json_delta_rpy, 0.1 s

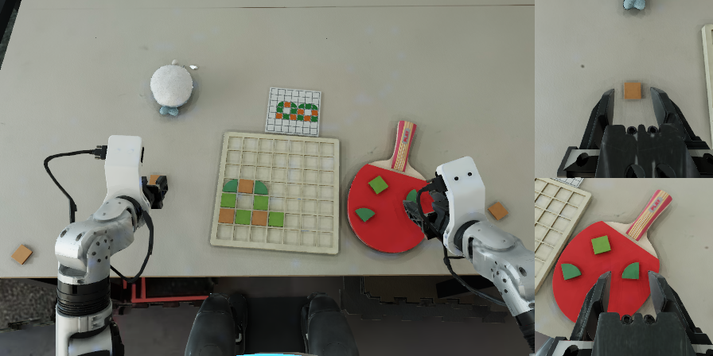R 296 -260 53, 69 21 -69, 29 -96 0, 45. L 350 204 38, 70 -3 -72, -3 -100 1, 46. Camera 89 3 678, 38 -1 -93, -2 -100 0

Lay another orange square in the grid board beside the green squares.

{"right": {"grip": 0.55}, "left": {"position": {"x": -0.3, "y": 0.2, "z": -2.8}, "rotation": {"roll": 0.4, "pitch": -0.1, "yaw": -0.2}, "grip": 0.45}}
